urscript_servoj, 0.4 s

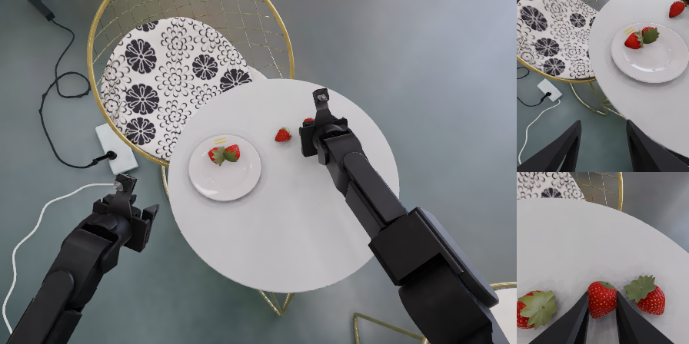R joints -44 11 45 -44 -39 -9 29, 664 -144 22, 72 14 -67, 20 -98 1, 25. L joints 14 -35 -27 98 37 1 -45, 470 211 84, 68 -32 -66, -44 -90 -1, 46. Camera 192 30 851, 40 -5 -91, -6 -100 3
servoj([-0.7738, 0.1895, 0.7847, -0.7680, -0.6746, -0.1549, 0.5097]) # right
rq_move(191) # right
servoj([0.2373, -0.6121, -0.4705, 1.7034, 0.6433, 0.0144, -0.7824]) # left
rq_move(137) # left

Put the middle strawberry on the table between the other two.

servoj([-0.7692, 0.1762, 0.7859, -0.7583, -0.6767, -0.1505, 0.5029]) # right
rq_move(137) # right
rq_move(136) # left
